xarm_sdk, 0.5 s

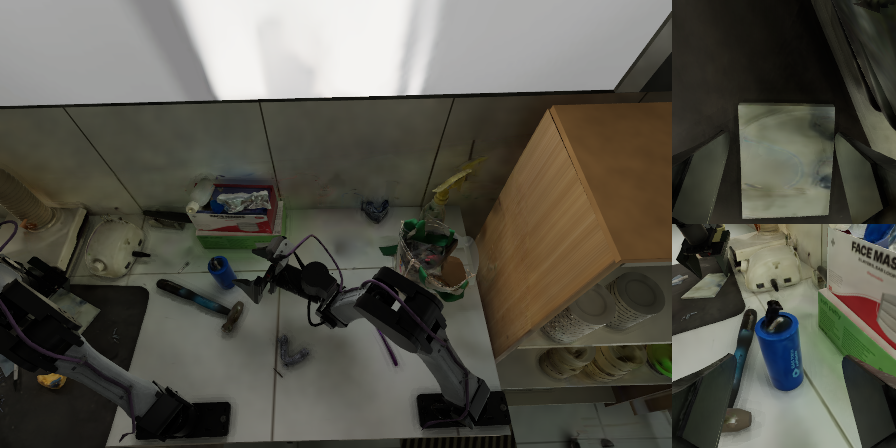R 318 175 124, 41 90 12, 91 -40 -12, 87. L 281 690 25, 21 31 -93, 84 -54 0, 87. Camera -91 -28 991, 51 -1 -86, -4 -100 0
right.set_servo_cartesian([317.7, 174.7, 124.0, -43.8, -80.2, -70.4])
right.set_gripper_position(847)
left.set_servo_cartesian([281.3, 689.8, 24.6, 179.8, -22.1, 57.3])
left.set_gripper_position(849)

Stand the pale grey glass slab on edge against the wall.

right.set_servo_cartesian([313.9, 114.0, 181.2, -74.1, -83.5, -38.9])
right.set_gripper_position(849)
left.set_servo_cartesian([281.6, 685.1, 16.9, 179.6, -21.1, 56.9])
left.set_gripper_position(848)
